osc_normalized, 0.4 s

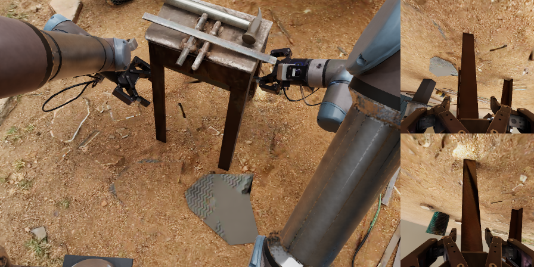R 634 -126 -227, 37 81 -46, -93 31 -21, 60. L 529 177 -217, -30 -79 -53, 95 -24 -17, 80. Camera 80 3 529, 40 4 -92, 5 -100 -2

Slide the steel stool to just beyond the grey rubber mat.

[-0.005, 0.000, -0.007, 0.010, -0.016, -0.005, -0.37, -0.030, -0.071, -0.013, 0.000, 0.000, 0.000, -0.59]
